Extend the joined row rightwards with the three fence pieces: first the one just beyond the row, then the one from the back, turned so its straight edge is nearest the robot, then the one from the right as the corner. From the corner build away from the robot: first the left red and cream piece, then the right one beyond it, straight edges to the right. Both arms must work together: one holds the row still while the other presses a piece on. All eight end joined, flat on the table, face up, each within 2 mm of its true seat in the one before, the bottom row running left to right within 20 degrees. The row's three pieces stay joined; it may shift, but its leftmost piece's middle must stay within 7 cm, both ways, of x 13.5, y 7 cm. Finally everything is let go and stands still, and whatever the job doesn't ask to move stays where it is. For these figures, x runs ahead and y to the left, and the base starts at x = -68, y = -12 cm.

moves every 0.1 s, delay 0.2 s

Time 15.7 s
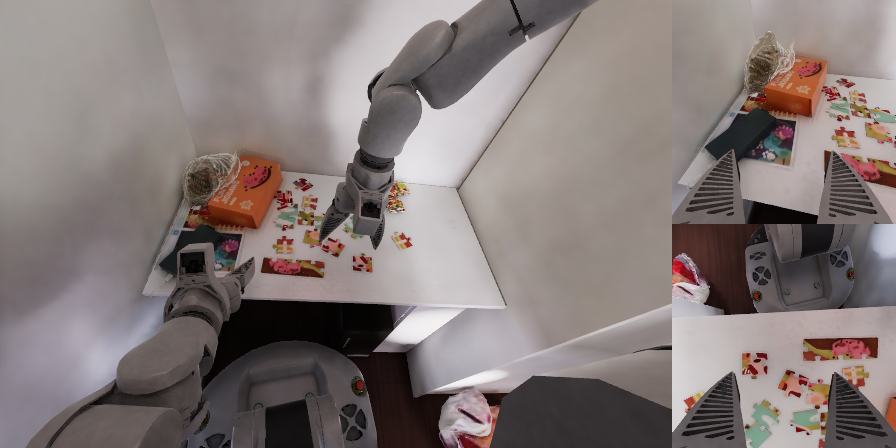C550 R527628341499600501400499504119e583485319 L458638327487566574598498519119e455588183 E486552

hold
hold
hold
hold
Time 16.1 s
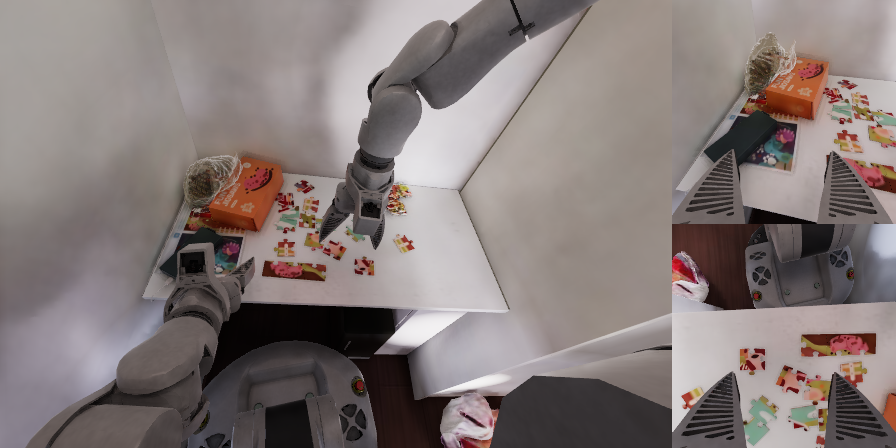C550 R527629339499600501400499504119e583487318 L458639326487566574598498519119e455590182 E486552

B506502501
B511503502
B515504503
B519505503
B520506503
B520506503
B520506503
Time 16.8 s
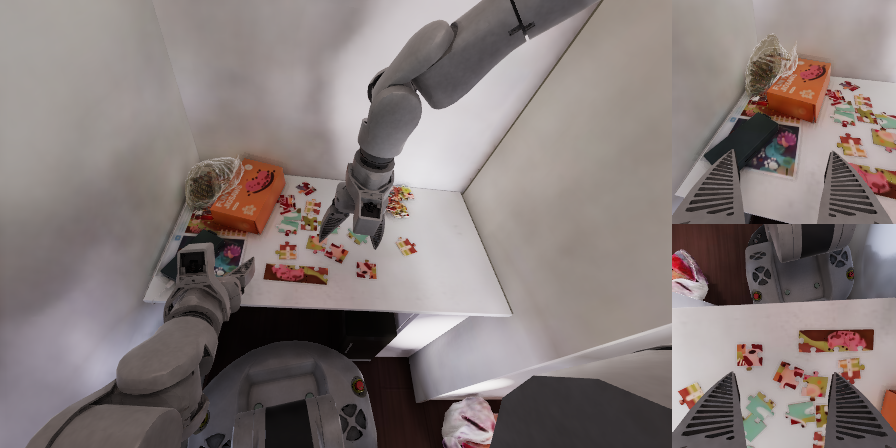C550 R525629341499600501400499504119e581487319 L455639327487566574598498519119e453589183 E486552

B520505503
B520505502
B520505502
B521505503
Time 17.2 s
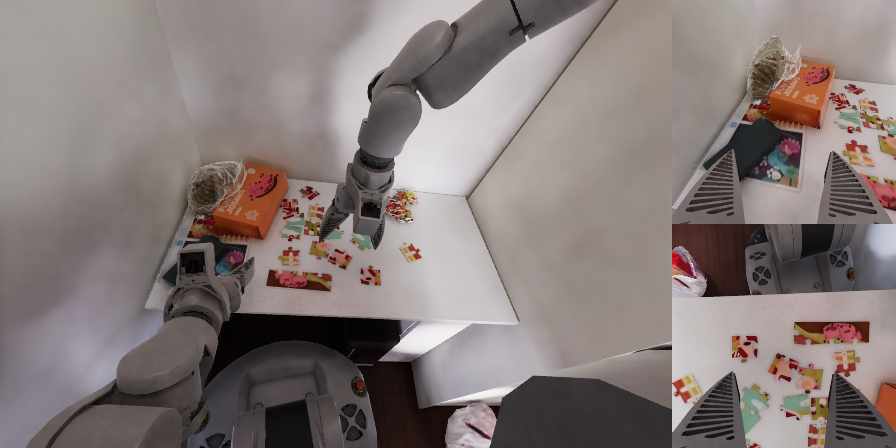C551 R529631342499600501400499505119e585488320 L460641329488566574598498518119e455591185 E486552

B521506503
B521506503
B516505502
B511504501
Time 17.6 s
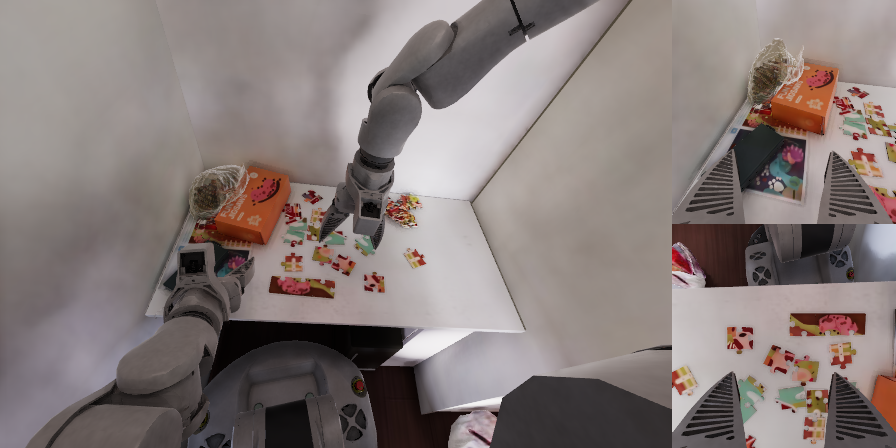C551 R531629343499600501400499505119e587487321 L462639330488566574598498518119e458589186 E486552

B506503501
hold
hold
hold
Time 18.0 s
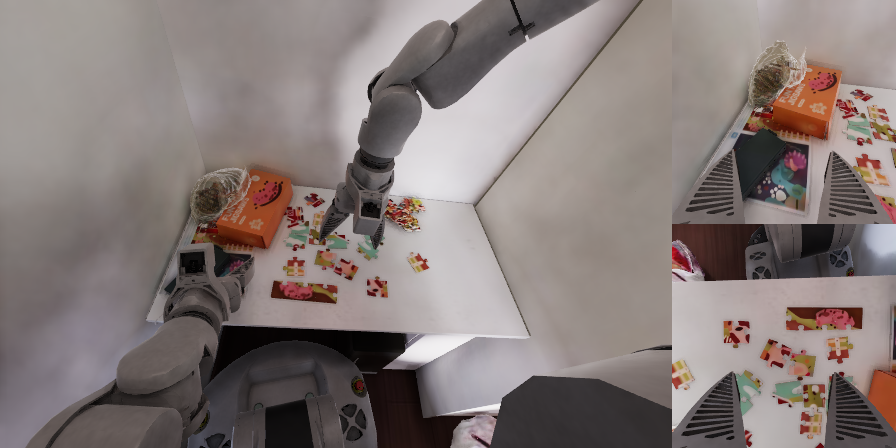C550 R527628340499600501400499503119e583485318 L458637326487566574598498520119e456588182 E486552

hold
L502500502500501500500e499500501
L507500504501503500500e500500501
L514502508502506500500e501500500
L522503510503510500500e502500500
L530504510503512499500e504499500
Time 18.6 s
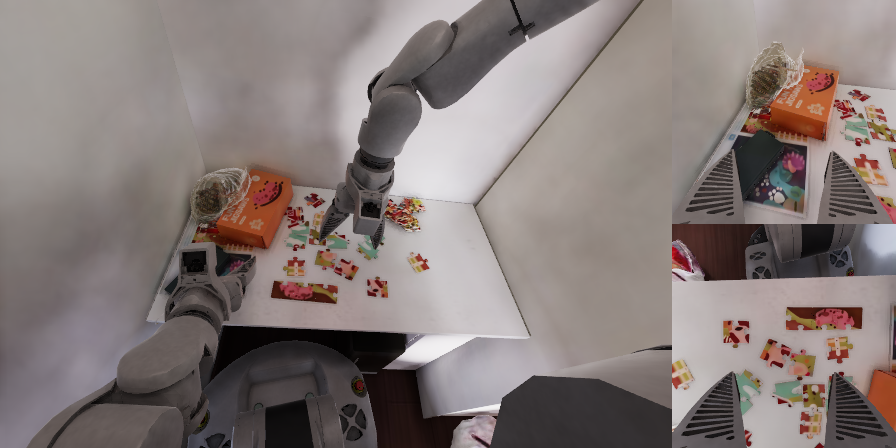C550 R527628340499600501400499504119e583485318 L459637327489565575599498517119e456588182 E486552

L536506508502514499500e505500500
L541508506502516500500e505500501
L546510502501518500500e505500500
L548512495500520501500e505499500
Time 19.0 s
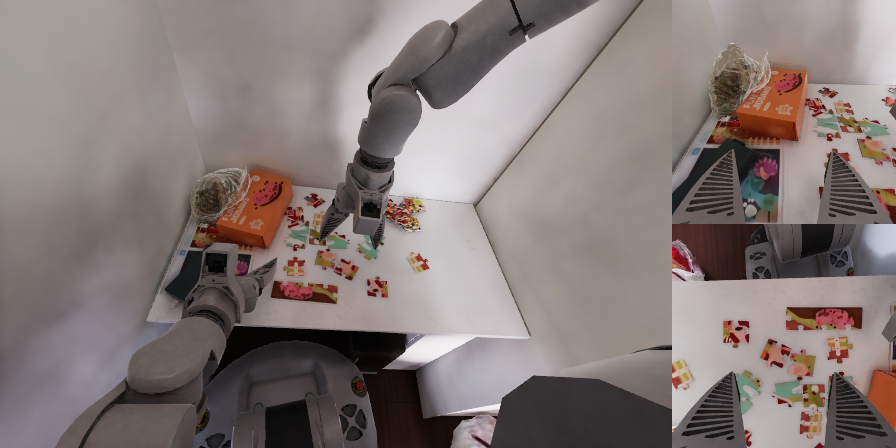C550 R527628340499600501400499504119e583485318 L472639331504562578600497498119e457588182 E486552

L549514490499520501500e505499500
L547516485498519500500e504499500
L542516482497517500500e504499500
L534515481497515501500e504499500
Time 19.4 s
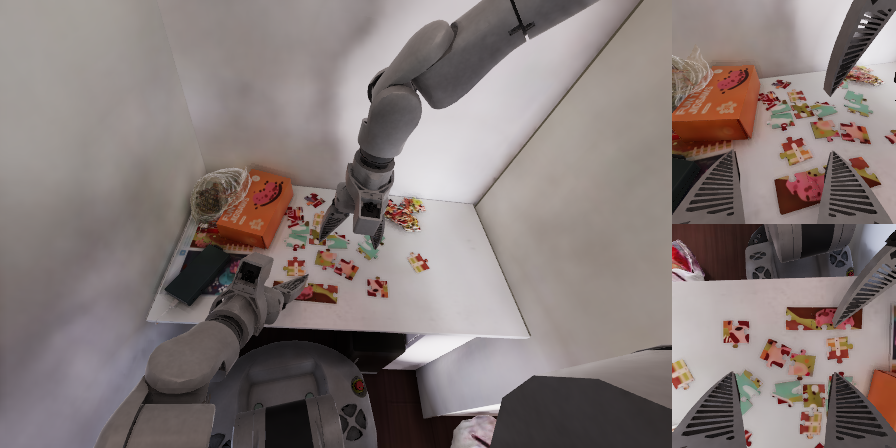C550 R527628340499600501400499504119e583485318 L492645328525563574595499469119e459587182 E486552

L526511484498511501500e503499500
L516507490499507500500e502499500
L508503495499503500500e501500500
L501501499
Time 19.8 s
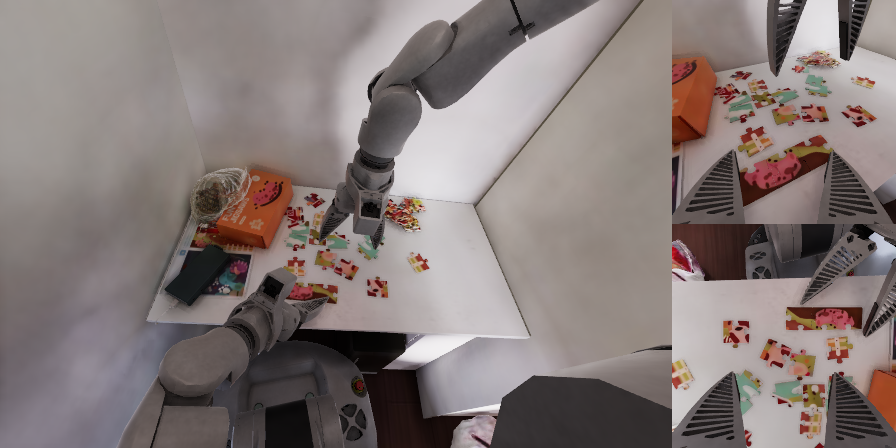C550 R527628340499600501400499504119e583485318 L504650321537566566588498452119e460587182 E486552

hold
hold
hold
L499502502500500500460
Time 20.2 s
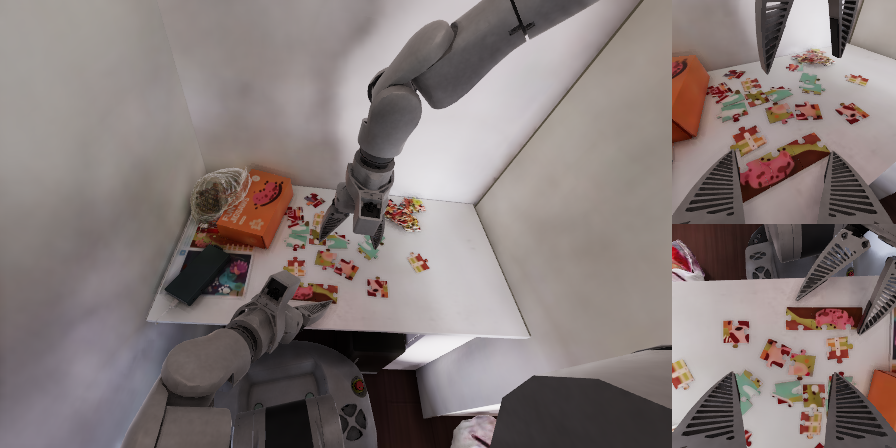C550 R527628340499600501400499504119e583485318 L505650320538566565587498451119e460587182 E486552

L499503502500500500460
L499503502500500500460
L500502502500500499460
L501502502500500499460
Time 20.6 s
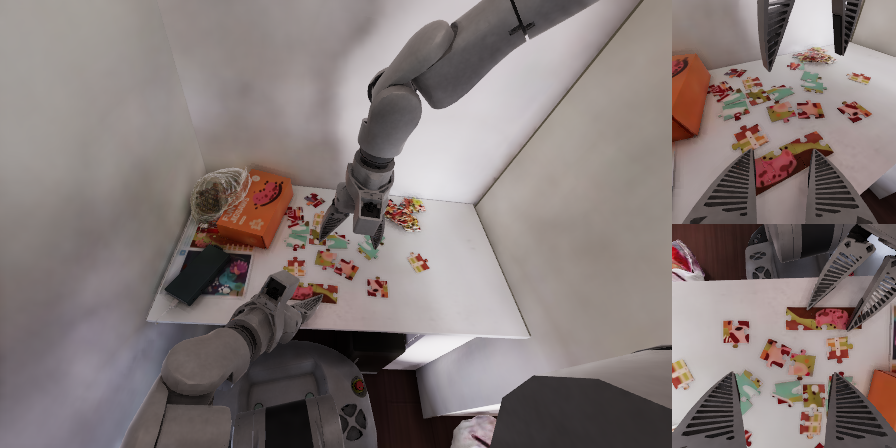C550 R527628340499600501400499504119e583485318 L504651320538566565587499451070e460587182 E486552

L502501501501500500467
L502501501501500500482e494502501
L502502500e493502501
L501503499
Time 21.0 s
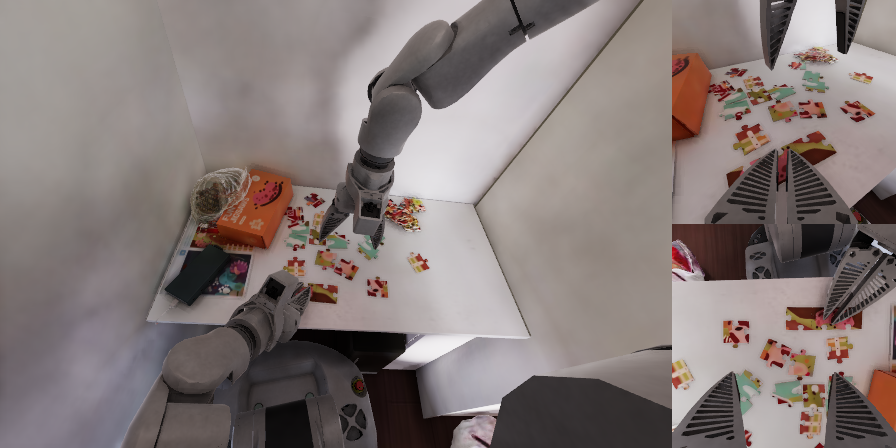C550 R527628340499600501400499504119e583485318 L504652321537566565587499451008e460588182 E486552

L501503499
L501503500
L501503500
hold
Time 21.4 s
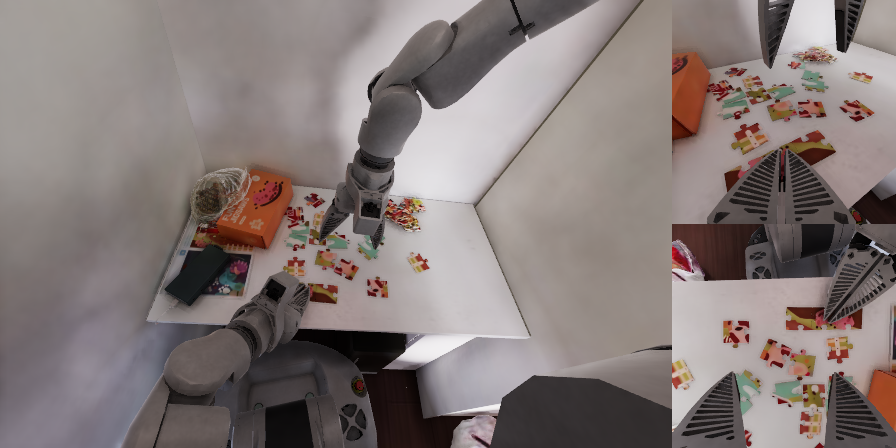C550 R527628340499600501400499504119e583485318 L504653321538566565587499451005e458588183 E486552

L501501501
L500501501
L500501501
hold
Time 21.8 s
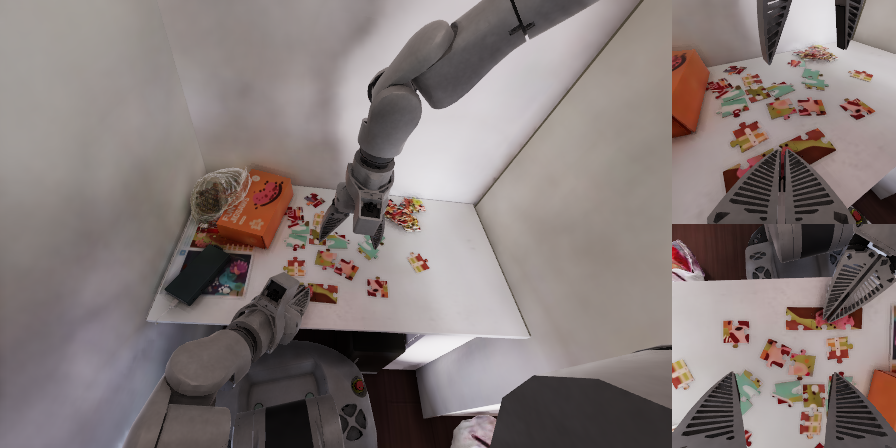C550 R527628340499600501400499504119e583485318 L504654321538566565587498451005e458588183 E486552

L501501501
hold
hold
L501502500
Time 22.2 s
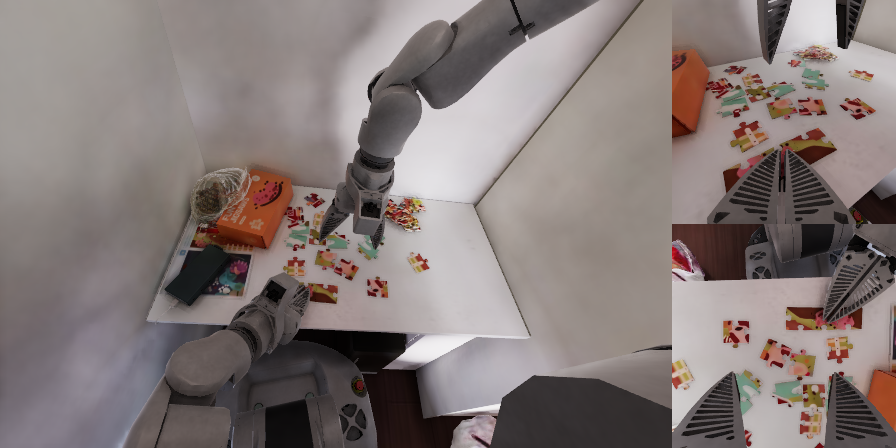C550 R527628340499600501400499504119e583485318 L504654321538566565587499451005e458588183 E486552

hold
hold
hold
hold
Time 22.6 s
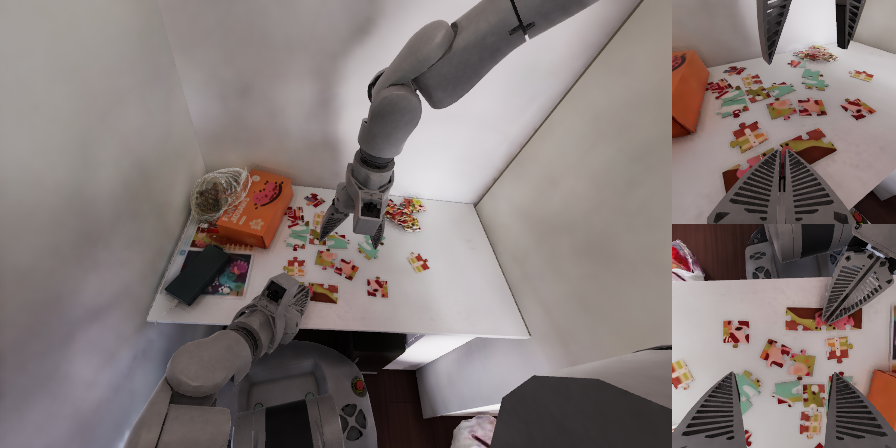C550 R527628340499600501400499504119e583485318 L505654321538566565587499451005e458588182 E486552

L500501497
L500501494
L499501491
L499502491
L499502491
L499502491
L499502492
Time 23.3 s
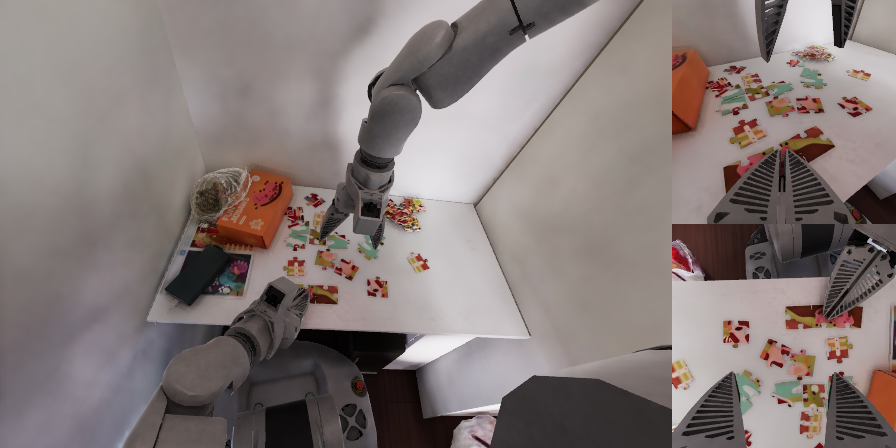C550 R527628340499600501400499504119e583485318 L504654319538566565587499451005e458586180 E486552

L498502493
L497501493
L497501494
L497502495
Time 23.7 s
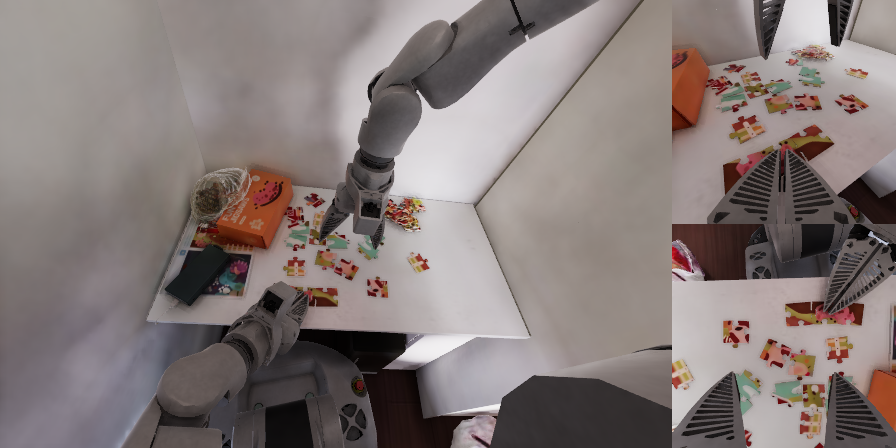C550 R527628340499600501400499504119e583485318 L504654316538566565587499451005e457585178 E486552

L497502496
L496501496
L495501497
L497502498
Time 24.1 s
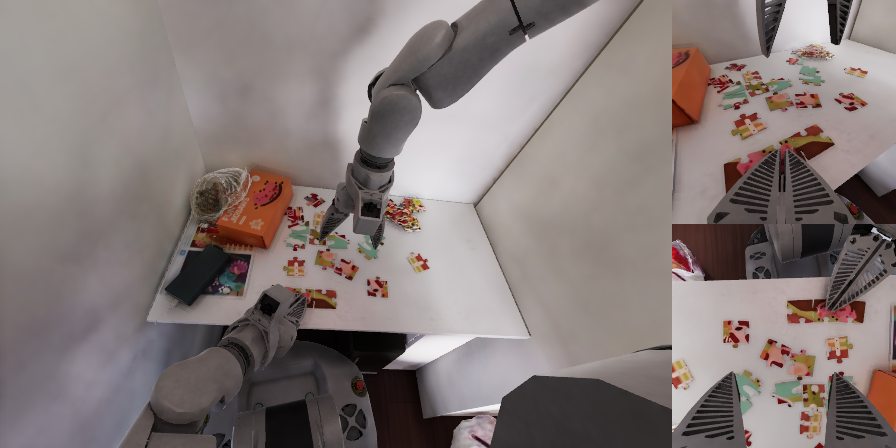C550 R527628340499600501400499504119e583485318 L503654315538566565587499451005e457584177 E486552

L497502498
L497501498
L496501498
L497502498
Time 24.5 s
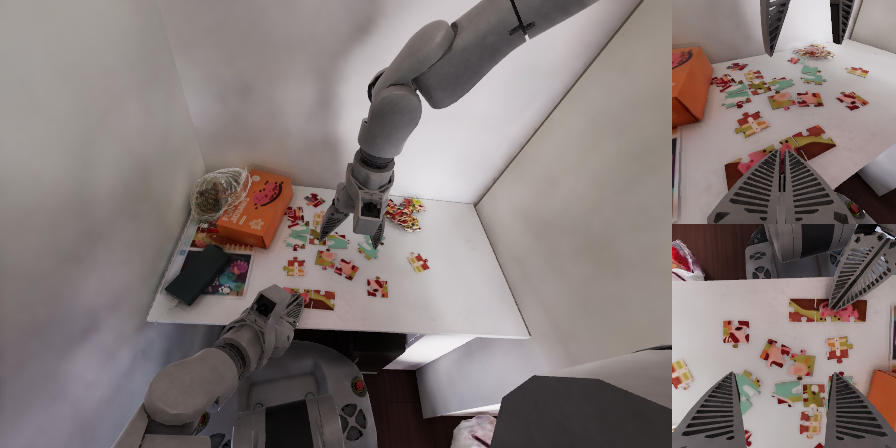C550 R527628340499600501400499504119e583485318 L501654315538566565587499451005e456584176 E486552

L498502498
L497501499
L497501499
L497501499
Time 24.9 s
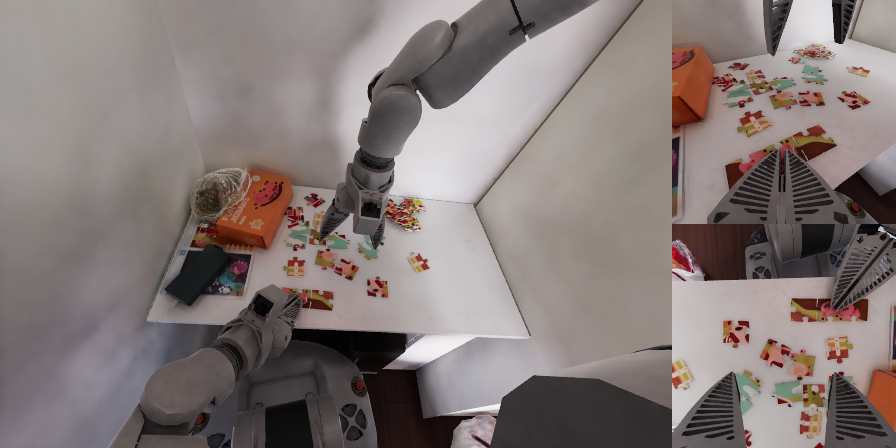C550 R527628340499600501400499504119e583485318 L500654315538566565587499451005e456584176 E486552

L497502499
L497502499
L499501499
hold
